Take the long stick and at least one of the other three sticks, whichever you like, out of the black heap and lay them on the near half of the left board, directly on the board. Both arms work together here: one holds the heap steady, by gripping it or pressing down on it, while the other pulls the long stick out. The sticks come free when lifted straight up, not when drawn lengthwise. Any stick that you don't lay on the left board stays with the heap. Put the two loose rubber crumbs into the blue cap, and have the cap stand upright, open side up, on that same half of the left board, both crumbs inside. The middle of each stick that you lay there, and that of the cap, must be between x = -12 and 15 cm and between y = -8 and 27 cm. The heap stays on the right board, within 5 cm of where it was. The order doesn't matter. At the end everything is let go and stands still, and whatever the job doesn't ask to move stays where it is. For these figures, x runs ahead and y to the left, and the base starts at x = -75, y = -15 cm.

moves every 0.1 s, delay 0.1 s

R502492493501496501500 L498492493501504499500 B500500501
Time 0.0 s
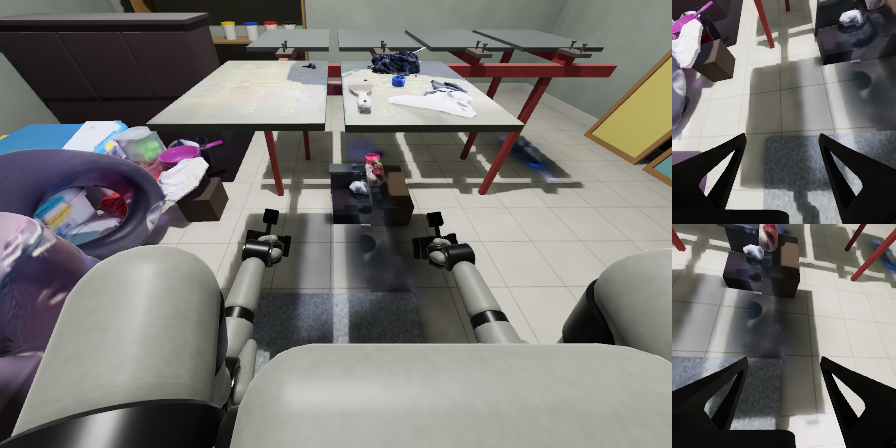C546 R580662384509568573599483503089e573607267 L444660385488568573598520498089e453606268

R505482487503493502500 L498485485502507498500
R510473476503489502500 L494476474503511496500
R514469469503486503500 L493477464502514495500
R515464465504484503500 L491473459502517496500
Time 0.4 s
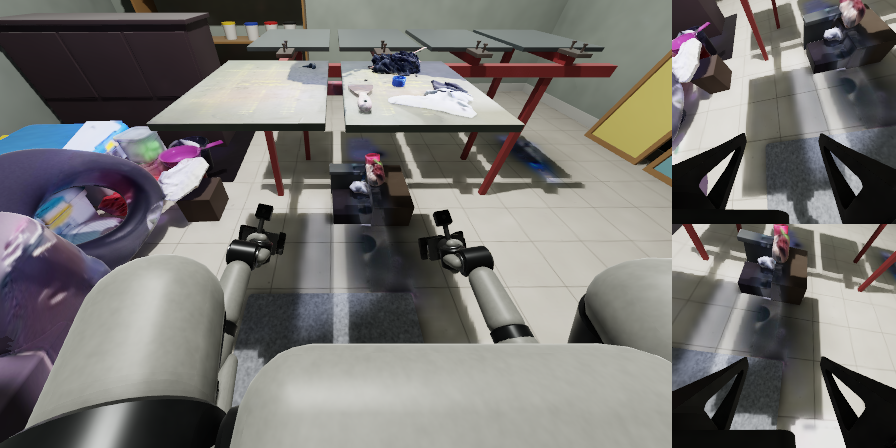C546 R581653379497564577598487515089e580607258 L442649380499563578598517488089e446605259

R512463463504483503500 L493470459502518495500
R509463463504482504500 L494468460502518495500
R508463463504481504500 L497468461503519494500
R508462464503481504500 L499468461503519494500
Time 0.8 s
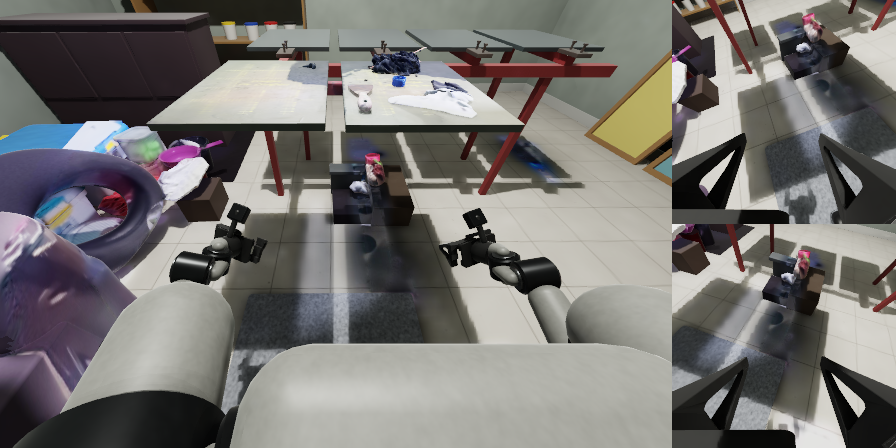C546 R588636365476559577593491536089e593602241 L438633366522558578593512465089e434601241

R505463464503481505500 L498469460502518494500
R504465467503483505500 L500471463501518494500
R503468469503484504500 L499474466501516494500
R501475477502488504500 L501481474501512495500
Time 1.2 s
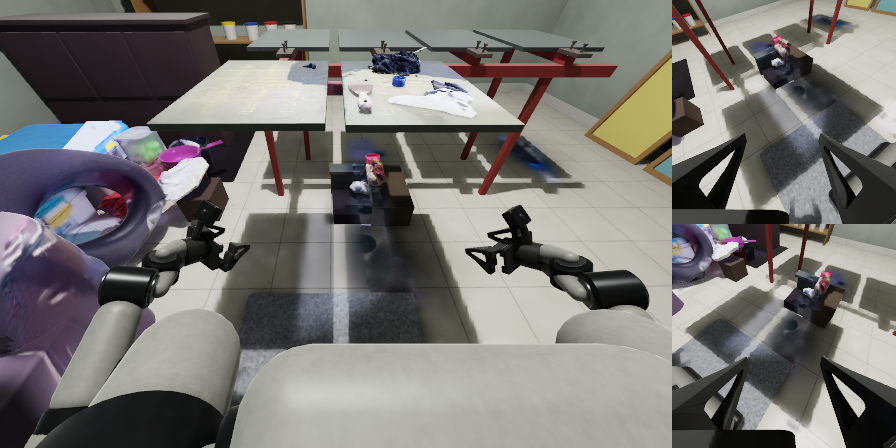C546 R593621351454553571582495557089e598597229 L435618351544553573583508444089e430596229

R500481484502491503500 L501486481501509496500
R497490492501494502500 L504494489500506497500
R499496497 L501499496
R498498499 L503502498
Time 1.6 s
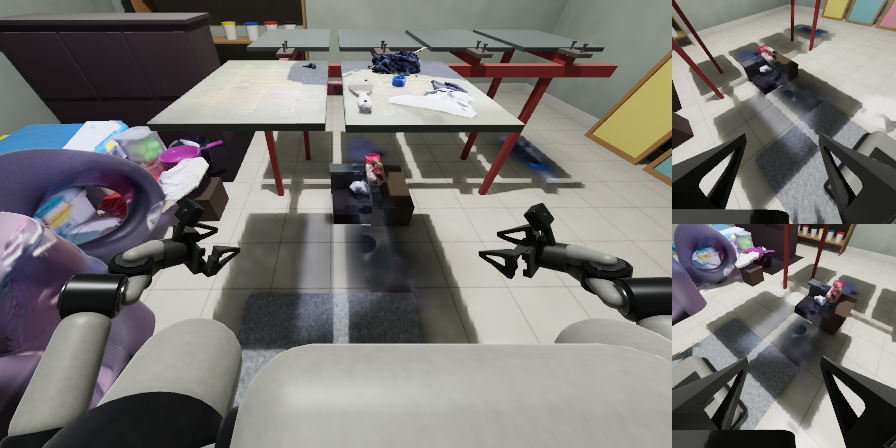C546 R593615345445550567576496565089e598595225 L434613346553550569577506437089e430595225

R498498500 L503502498
R498497500 L503502498
R498497500 L503502498
R499498500 L503502498
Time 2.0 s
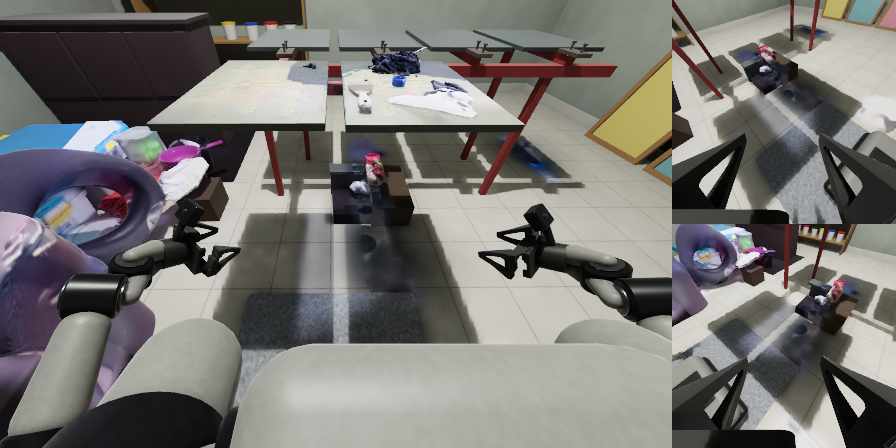C546 R593615345445550567576497565089e598595225 L435613345553550569577506436089e430595225

L502502499
hold
hold
hold
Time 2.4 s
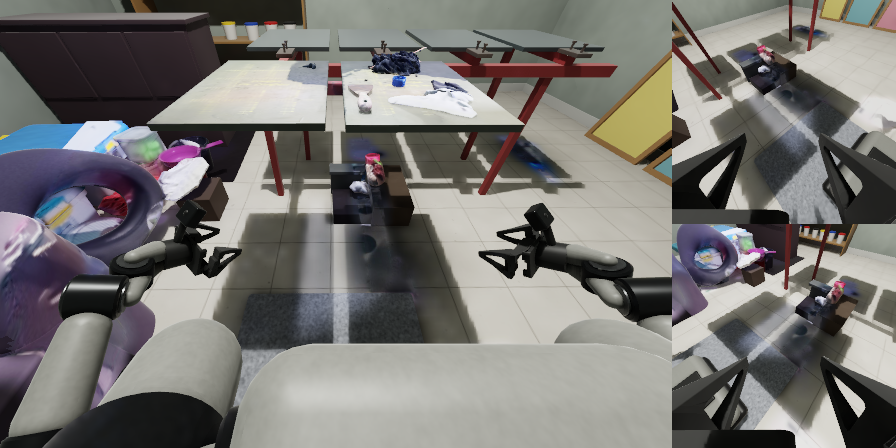C546 R593615345445550567576496565089e599595225 L435613345554550568576506436089e430595225

hold
R500493500e500493500 L499493500e500493500
R500486500e500486500 L500486500e500486500
R500483501e498481500 L498482500e502481500
R499480501e497477500 L497480500e503477500
R500479500e498477500 L498478500e502476500
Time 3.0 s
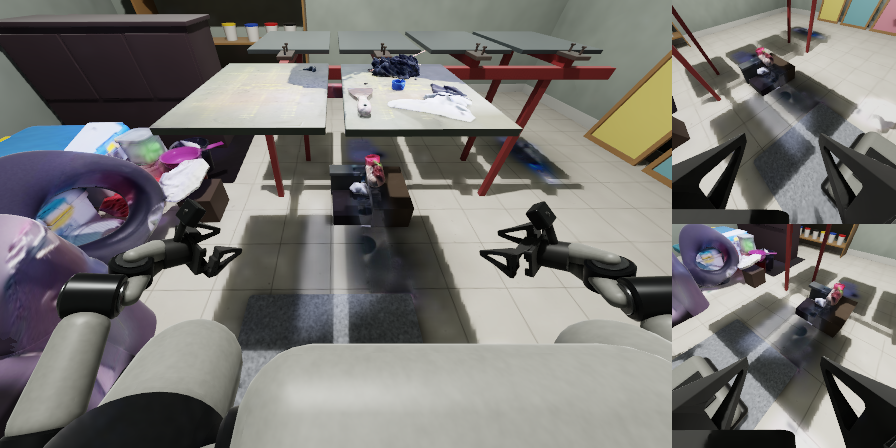C546 R596609341445550567576496565089e602590222 L439607342555550567575505434089e432589222

R500479500e499478500 L498477501e500477500
R500480501e498478500 L497479501e502478500
R500480501e498476500 L498479501e503476500
R500480500e498477500 L498477501e501476501
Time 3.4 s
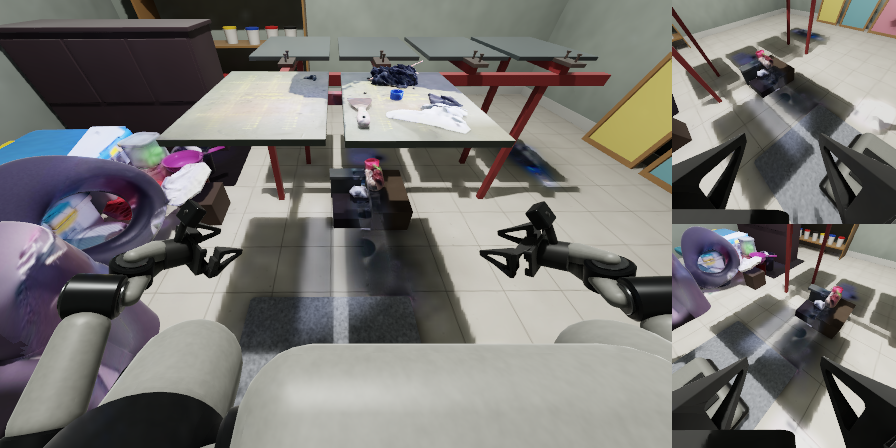C546 R592612342445550567576496565089e596593222 L435611345556550566574505433089e427593225

R501479500e499478500 L497476501e501478500
R501480501e498478500 L497478501e502478501
R500479501e497476500 L497478501e502476501
R500480500e498477500 L498477501e501476501
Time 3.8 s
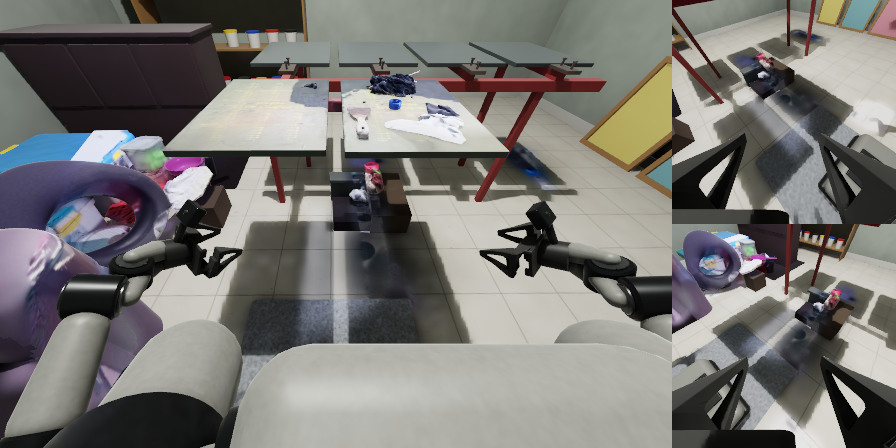C545 R593604349444550566575496566089e600585229 L436603347555550568576505435089e431585227

R501479500e499478500 L497477501e501478501
R501480500e498478500 L497478501e502478501
R500480501e497476500 L498478501e503476501
R500480500e498477500 L498477501e501477501
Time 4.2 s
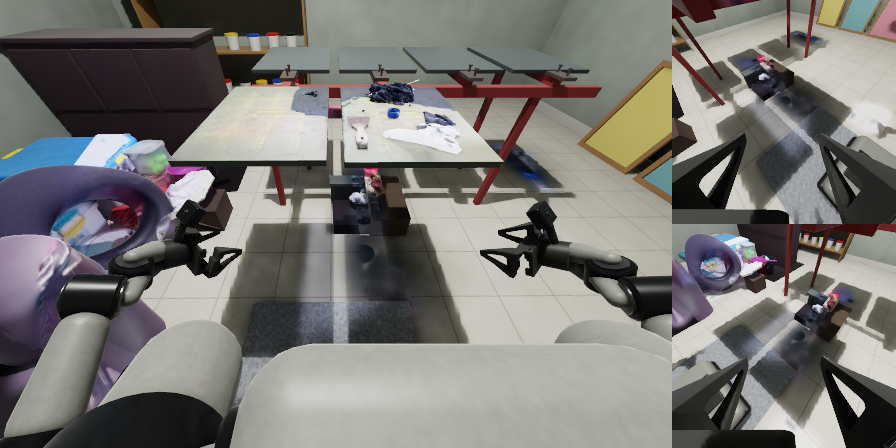C546 R595610343445550567576496565089e600591223 L438609345556550567575505434089e430591225

R500480500e499478500 L497476502e500478501
R501480501e498478500 L497478502e502478501
R500480501e498477500 L498478501e502476501
R500480500e498477500 L497477501e501477500
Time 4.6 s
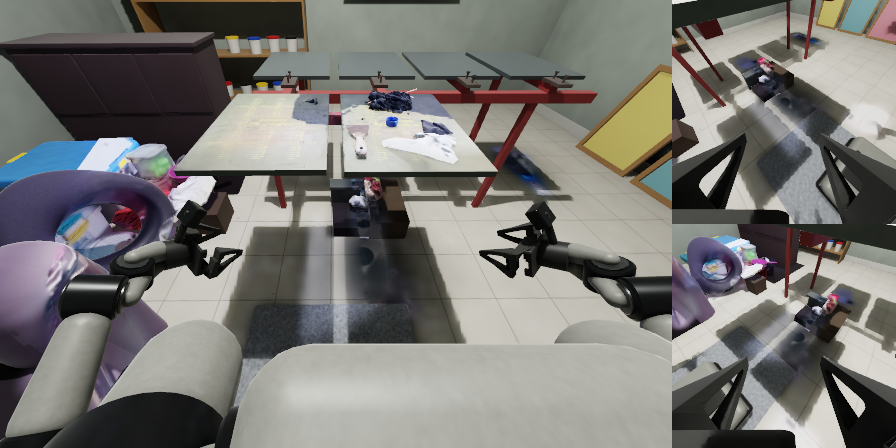C547 R594611340445550567576496565089e600593220 L438611341556550567575504434089e430592221

R501480500e497477500 L497478501e502477501
R500479500e497476500 L498478501e503476501
R500480500e498476500 L497476502e502476501
R500480500e499478500 L497476502e501478501
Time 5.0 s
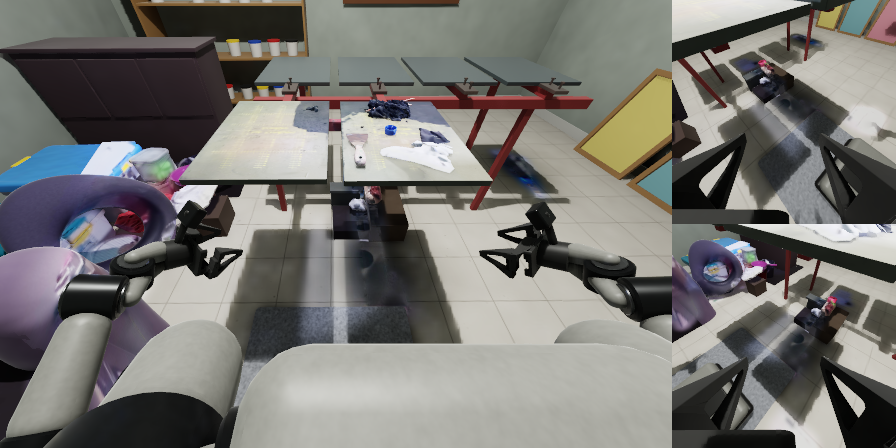C546 R599612343445550567576496565089e603593223 L442612344556550566575504434089e434593224

R500480501e498478500 L497478501e502478501
R500480501e497476500 L497477501e503476500
R500480500e498477500 L498476501e502476501
R501479500e498478500 L498477501e500477501
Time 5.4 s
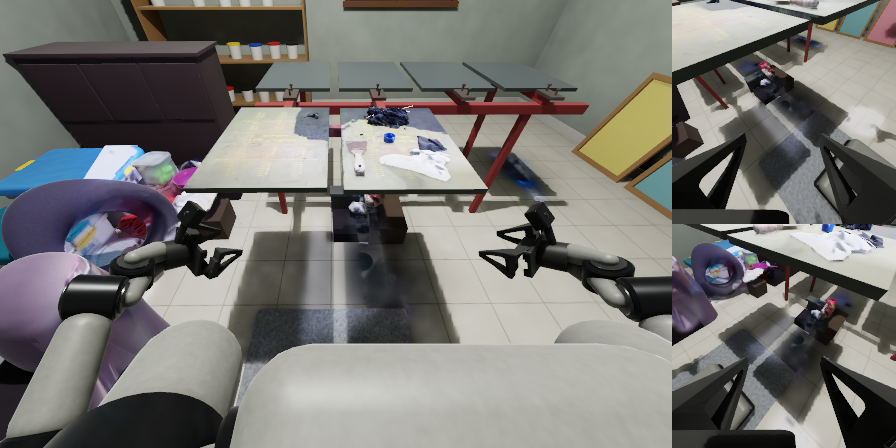C546 R594611343444550567575496566089e600592223 L437611343555550567575504434089e431592223

R501480501e498478500 L497479501e502478501
R500480501e497476500 L498478501e502476501
R500480500e498477500 L498476502e501476501
R501479500e499478500 L497476502e500478501
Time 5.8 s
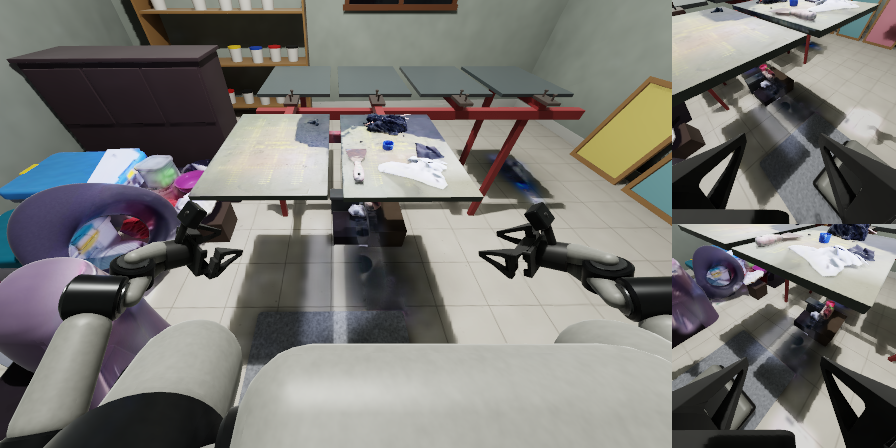C545 R592612341445550567576496565089e597593221 L436611342556550567575504434089e428593222

R501480501e498478500 L497478502e502478501
R500480501e497476500 L497477501e503476500
R500480500e498477500 L497477501e502476500
R501479500e499478500 L497477501e501478501
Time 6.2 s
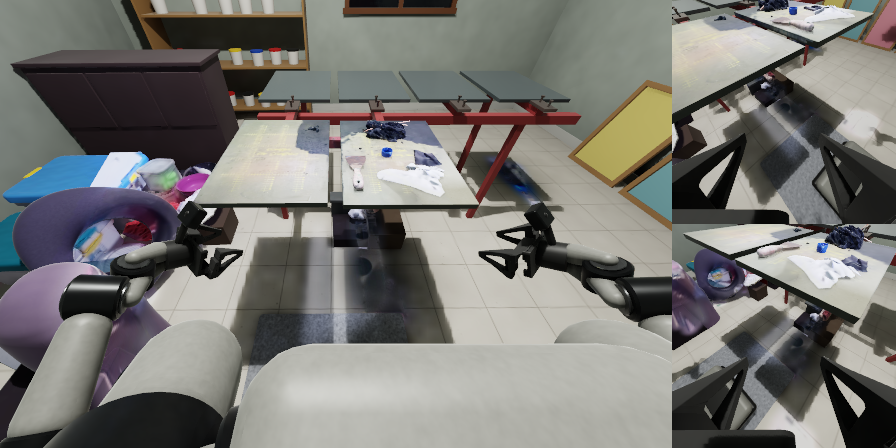C546 R596611343444550566575496566089e603592224 L440610343555550567576504435089e434592223

R501480500e498478500 L497478501e502478501
R500480501e497476500 L498477501e502476501
R500480501e498477500 L498476501e501476501
R501479500e499478500 L497477502e500478501
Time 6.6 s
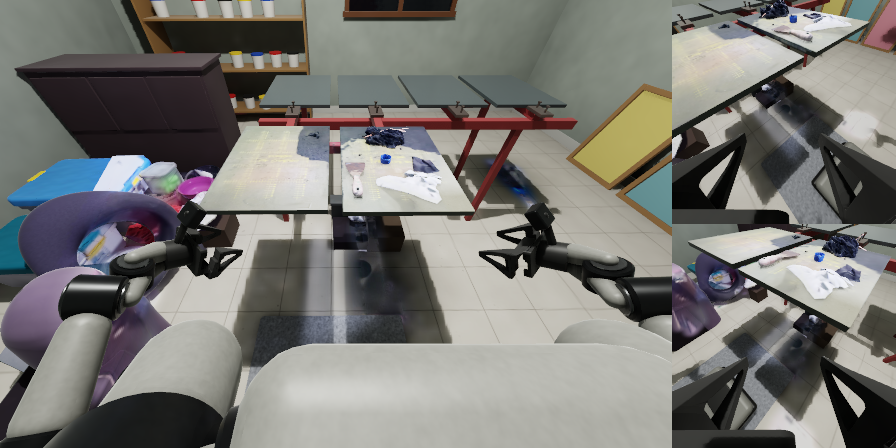C545 R593610344445550567576496565089e599591224 L437609345556550567575504434089e430591224

R501480500e498478500 L497479502e502478501
R500480500e497476500 L498477501e503477501
R500480500e498477500 L497476501e502477500
R501479501e499478500 L497476501e500477501
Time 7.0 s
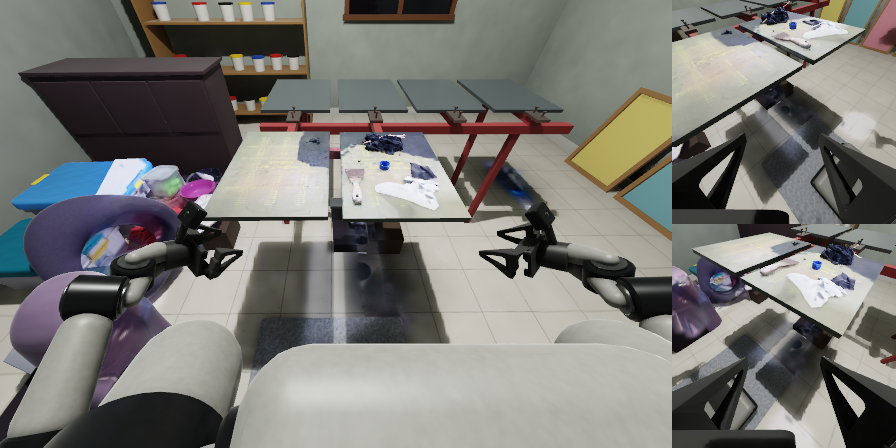C545 R594607341445550567576496565089e598588221 L437607343556550566575504434089e429588223

R501480501e498478501 L497479501e501478501
R500480501e497476500 L498478502e502476501
R500481500e498478500 L498477502e501477501
R501487500e499486500 L497484501e501486501
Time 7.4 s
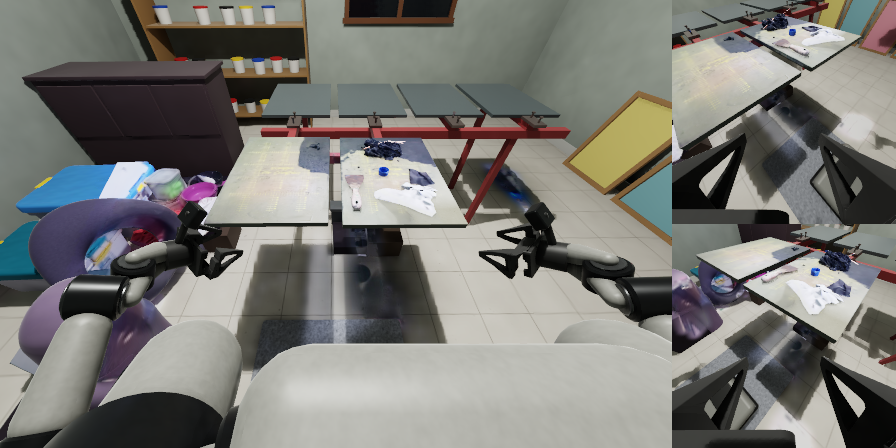C545 R593610343445550567575496565089e599592223 L437610343556550567575504434089e430591223

R501495500e498493500 L497492501e502493501
Re497496500 L498498501e503496501
Re497496500 L498498501e503496501
Re497496500 L498498501e503496501
L498498501
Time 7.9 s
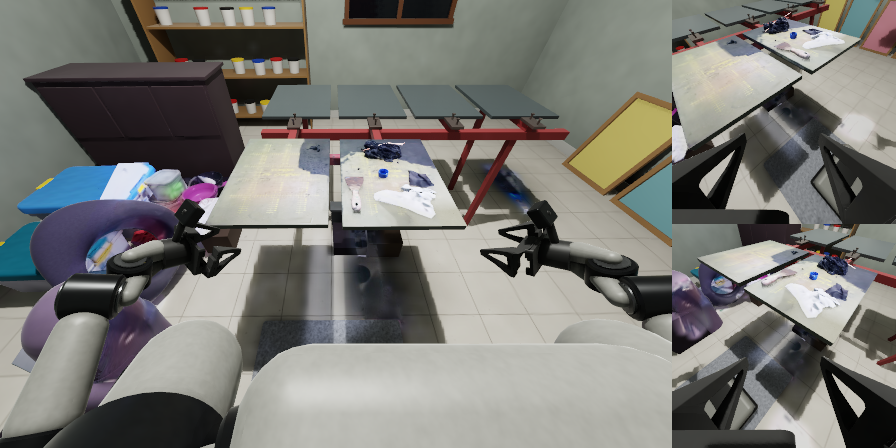C546 R593611343444549567575496566089e599593223 L435611342555550567576505435089e429593222

L499498501
L499498501
hold
B505500501
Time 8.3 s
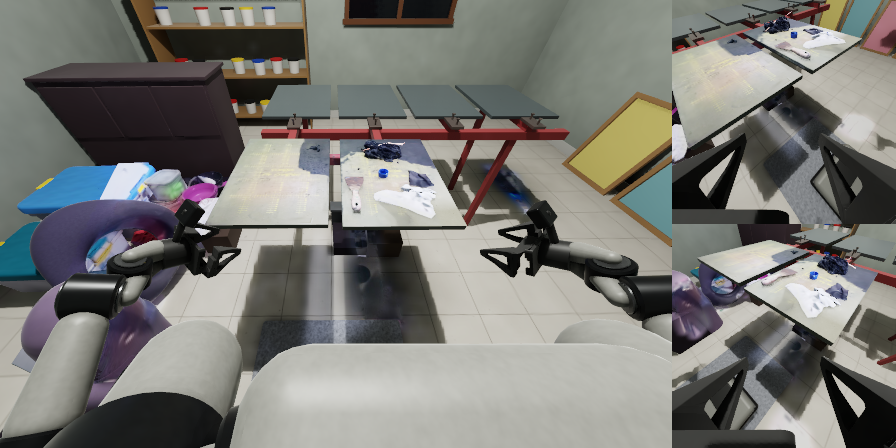C546 R593611343444550567575496566089e599593223 L435611342554550568576505435089e429593222

B510499503
B515499503
B518499503
B519499504
B519499504
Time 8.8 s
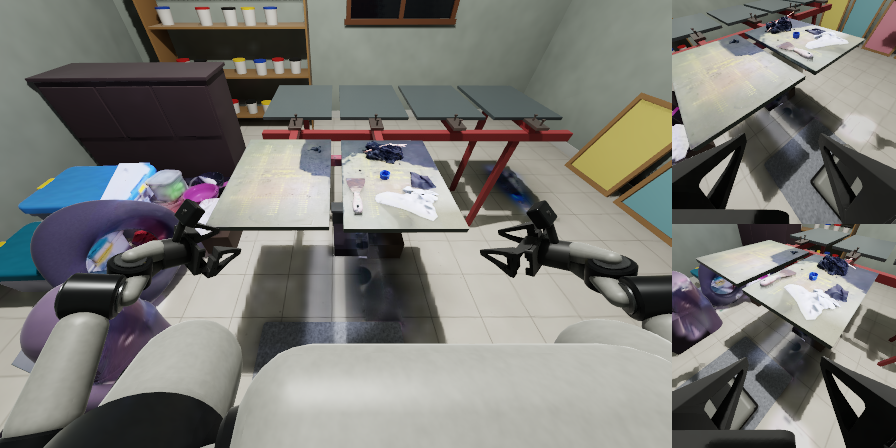C546 R592612342445550567576496565089e597594222 L435611343555550567575505435089e428593223

B519499503
B519498503
B519498503
B519498504
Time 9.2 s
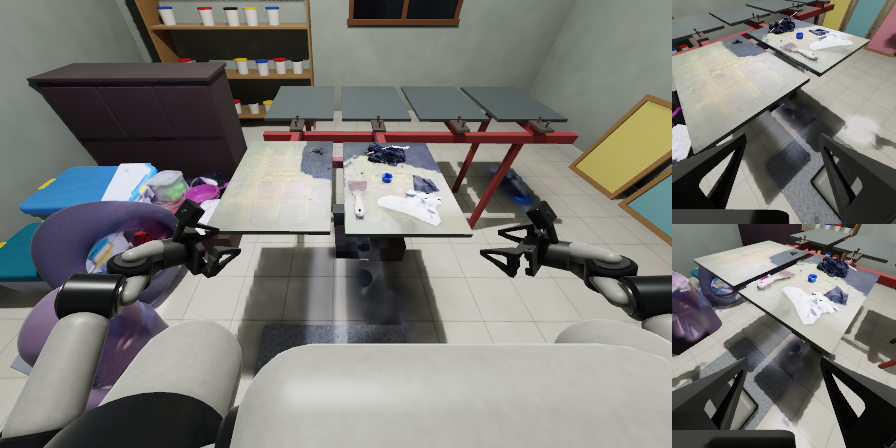C546 R594610342444550567575496566089e600592222 L436610342554550568576505435089e430591222

B519498504
B519499503
B519499503
B519499503
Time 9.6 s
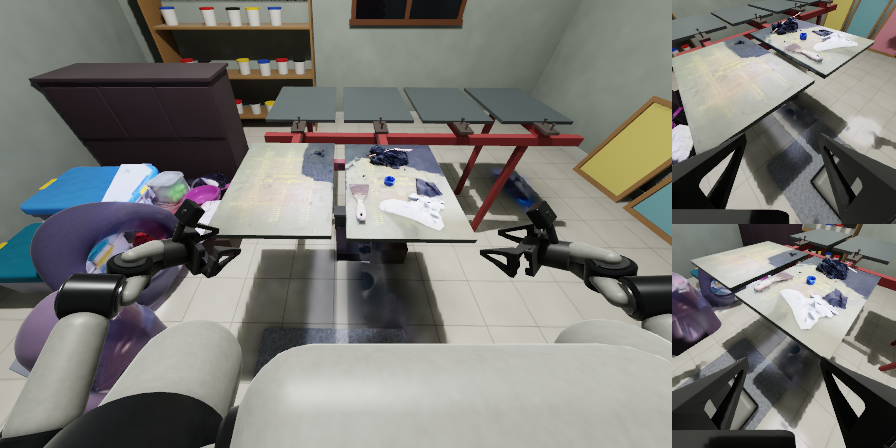C545 R594608344445550567575496566089e600589224 L437607344554550567576505435089e430589224

B519498504
B519498504
B519498503
B519498503
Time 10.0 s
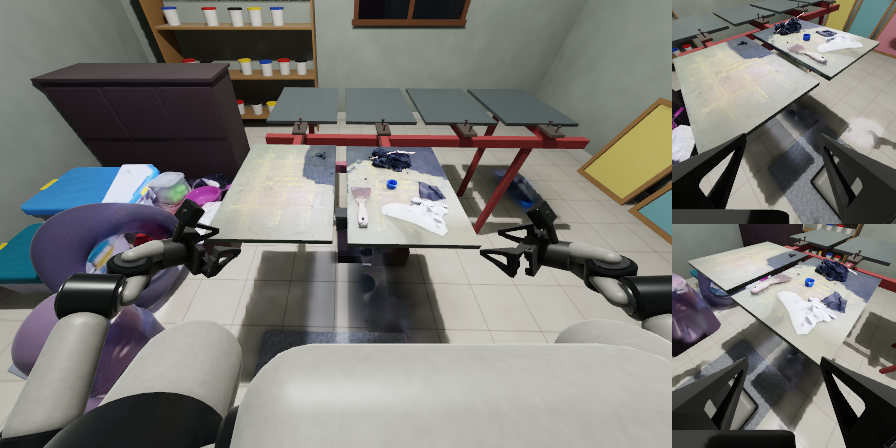C545 R595614343445550567576496565089e600595223 L437613344555550567576505435089e430595224

B519499503
B519499503
B519499504
B519499504
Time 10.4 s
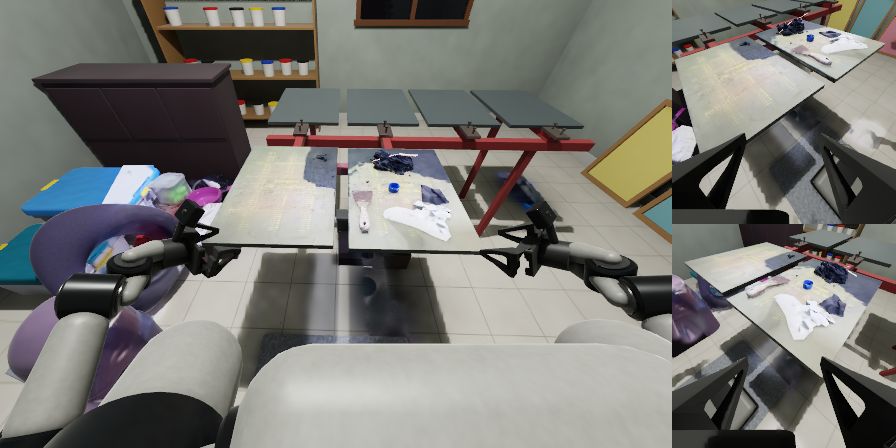C545 R597610346445550567576496565089e603592226 L439610346555550567576505435089e433591226

B519499503
B519499503
B519499503
B519499504
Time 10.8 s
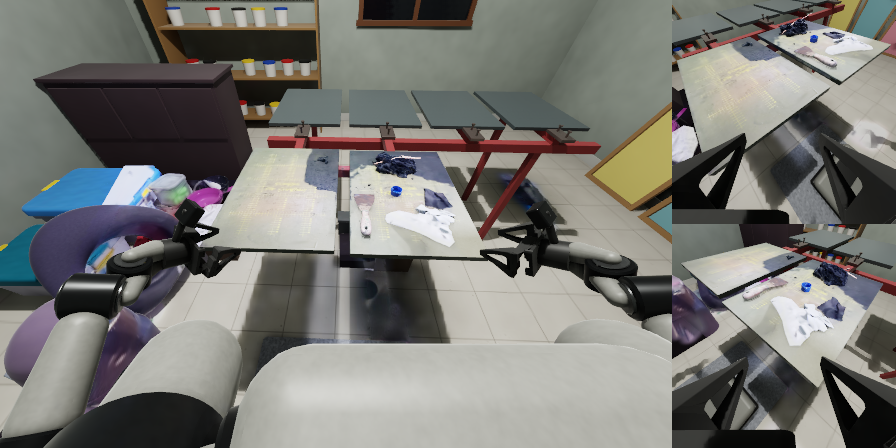C546 R592612341445550567575496565089e598593221 L434611341554550567576505435089e428593221

B519499504
B519499504
B519499503
B519499503
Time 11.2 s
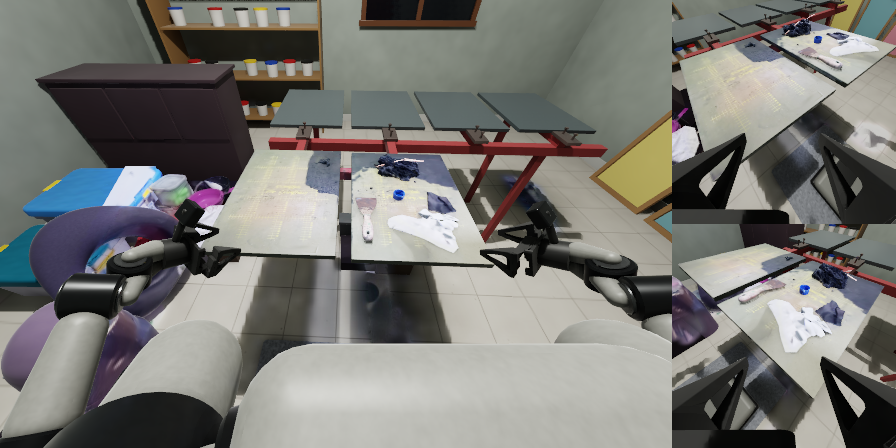C546 R595610343445550567576496565089e601591223 L437609344555550567576505435089e431591224

B518499503
B518499504
B518499504
B519499504
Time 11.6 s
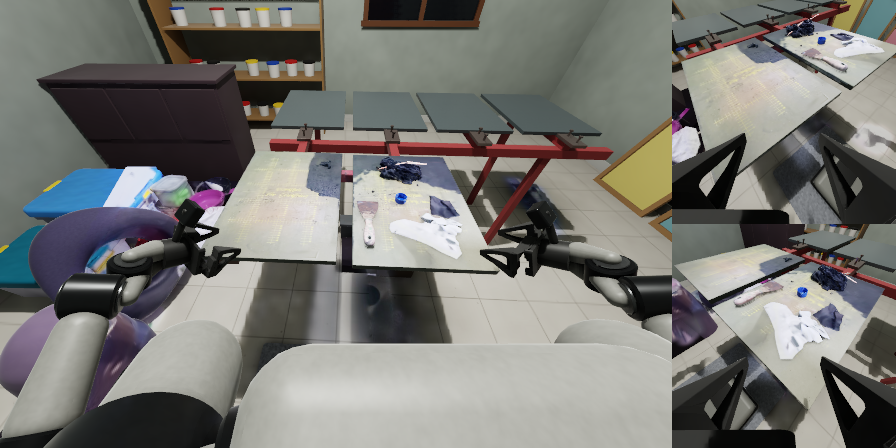C546 R595608347444550567575496566089e602590227 L438607346554550568576505435089e432589226

B519499503
B519499503
B519499503
B519500503
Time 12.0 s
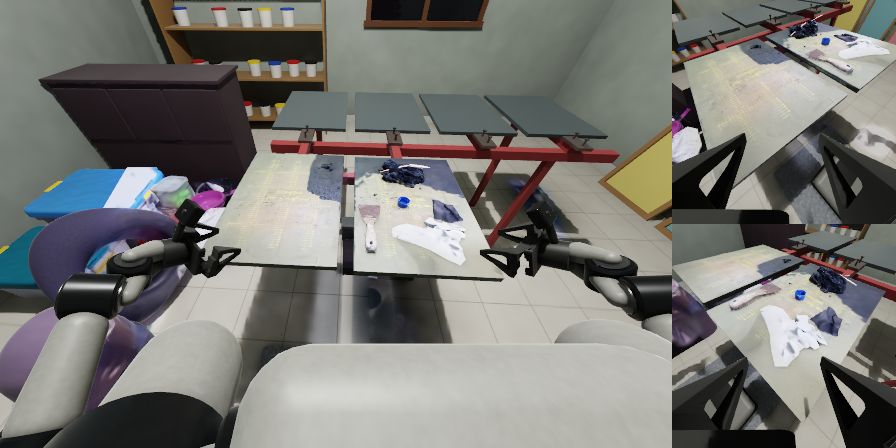C547 R598615342445550567576496565089e604596222 L440614342555550567576505435089e434596222

B519500503
B519500504
B519500504
B519500503
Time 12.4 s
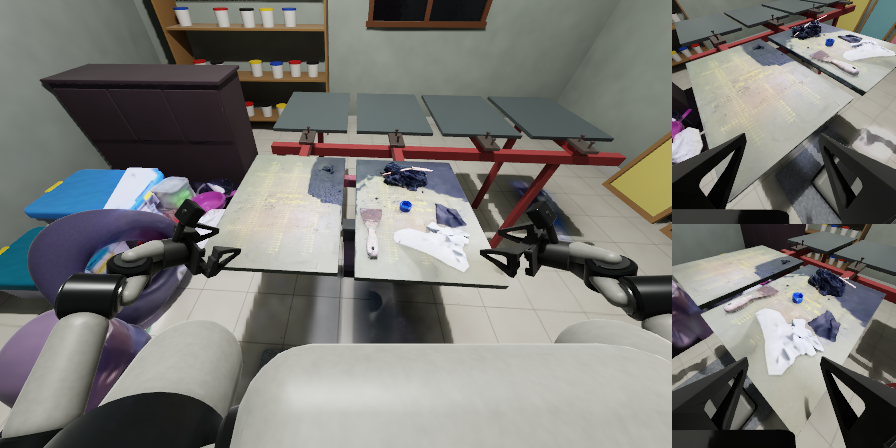C546 R592611342445550567576496565089e597592222 L434610343555550567575505435089e427592223

B519500503
B519500503
B519500504
B519500504
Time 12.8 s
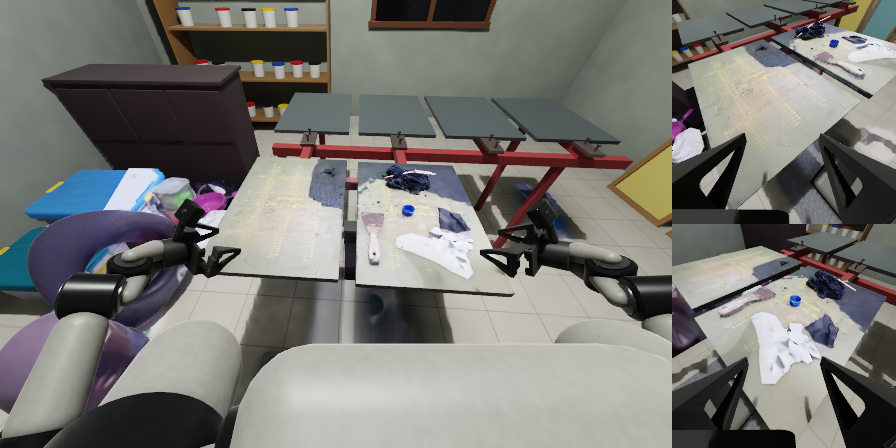C546 R591612344445550567576496565089e596594225 L433611346555550567575505435089e426593226

B519500503
B519501503
B519501503
B519501504
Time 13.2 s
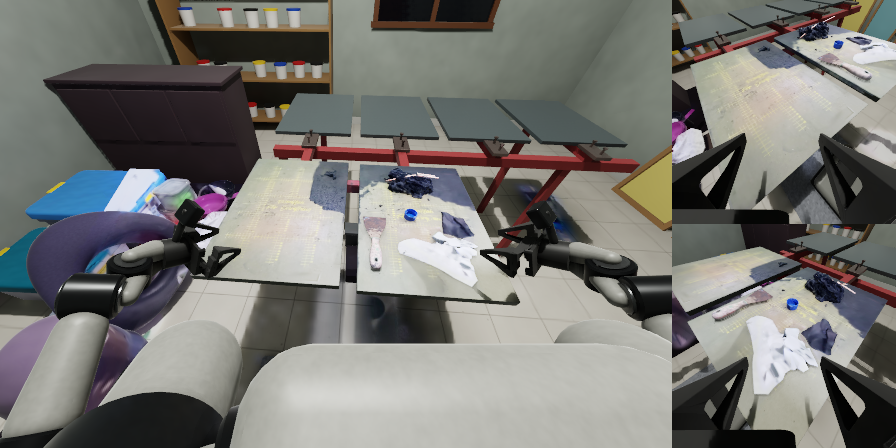C546 R589613341445550567575496566089e595594222 L431612341554550567576505435089e425594221

B519500504
B519500503
B519500503
B519500503
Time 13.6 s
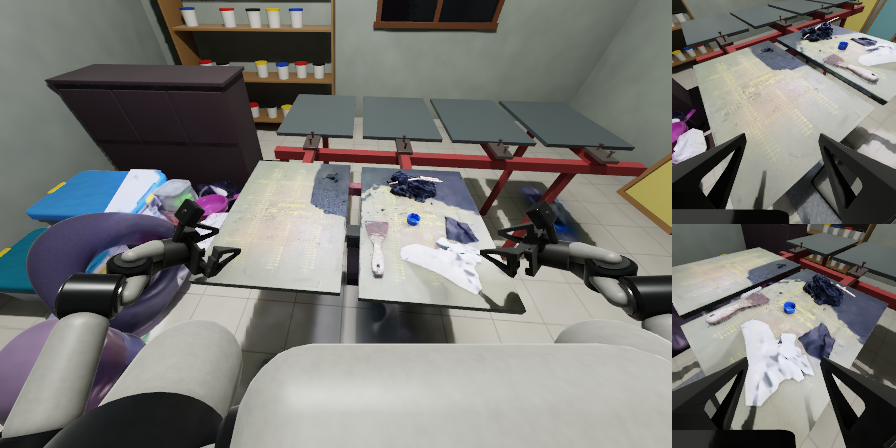C546 R591613346445550567576496565089e597595227 L433612347554550567576505435089e427594226

B519500504
B519501504
B519501504
B519501503
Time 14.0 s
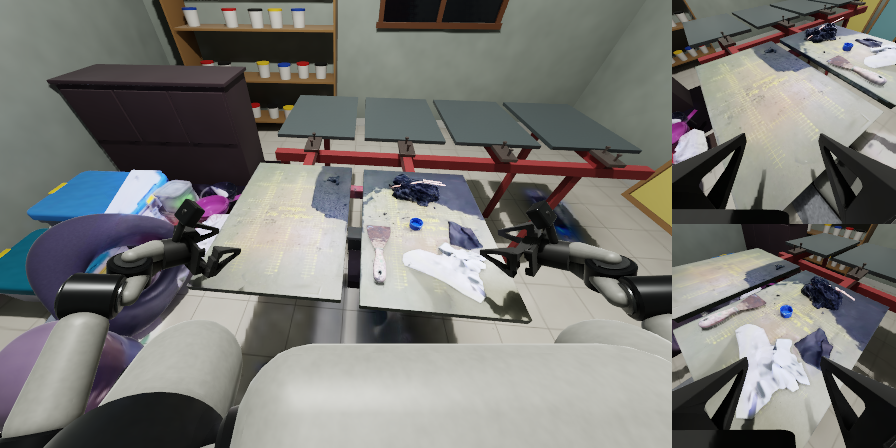C546 R594610341445550567576496565089e600591221 L437609342555550567576505435089e430591221

B519500503
B519500503
B519500504
B519500504
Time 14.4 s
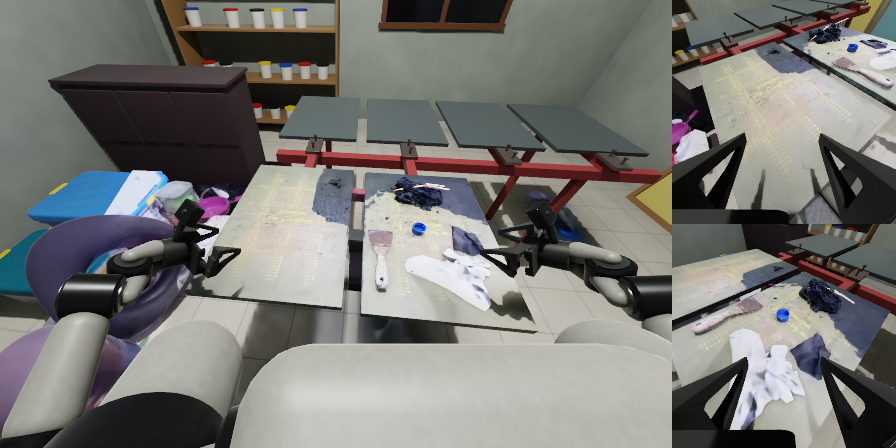C546 R592612343445550567576496565089e598593223 L434611343554550567576505435089e428593223

B519500503
B519500503
B519501503
B519501503
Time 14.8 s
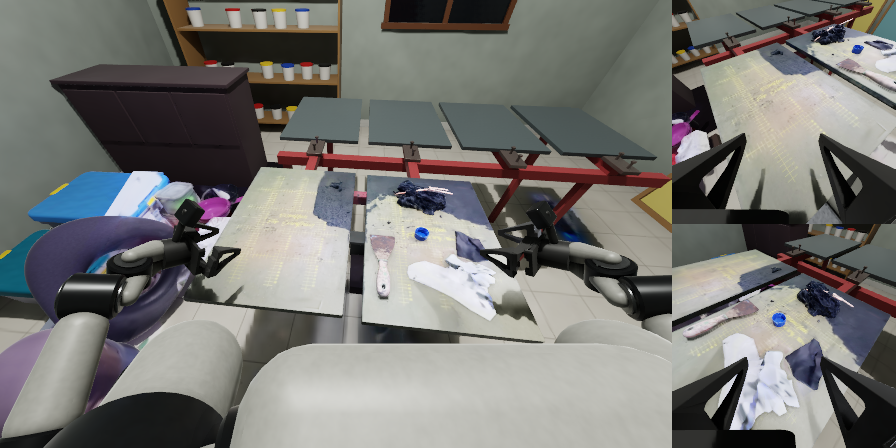C546 R593610343445550567576496565089e598592223 L435609344555550567576505435089e428591223

B519501504
B519500504
B519500504
B519500503
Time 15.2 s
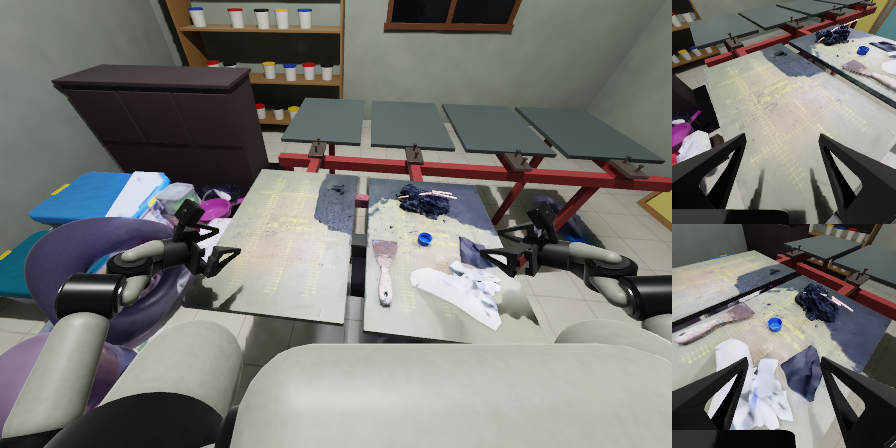C546 R595610342444550567575496566089e601591222 L437609342554550568576505435089e431591222

B519500503
B519500503
B519500503
B519500504
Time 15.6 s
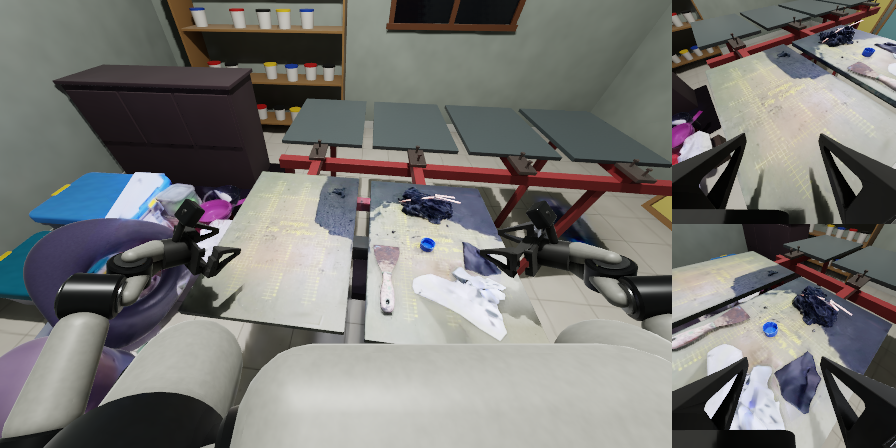C545 R592610339445550567576496565089e598592219 L434610339554550567576505435089e428592219

B519501504
B519501503
B519501503
B519500503
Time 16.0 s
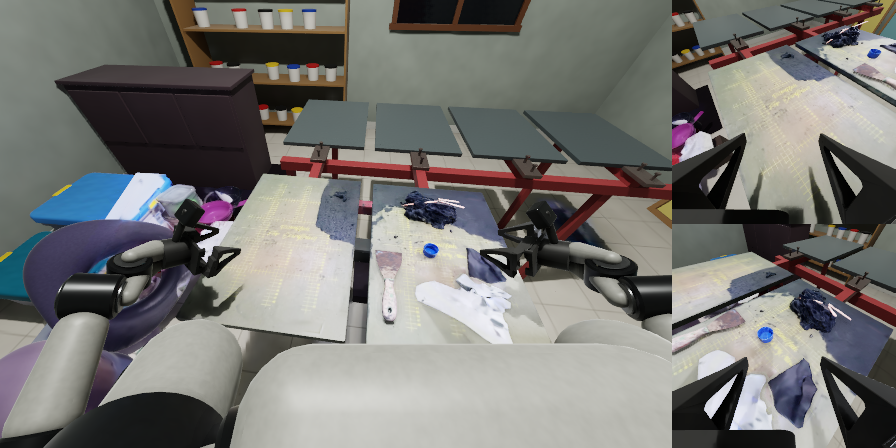C545 R590609346445550567576496565089e596591226 L432609347555550567576505435089e426591227

B519500504
B519500504
B519500503
B519500503
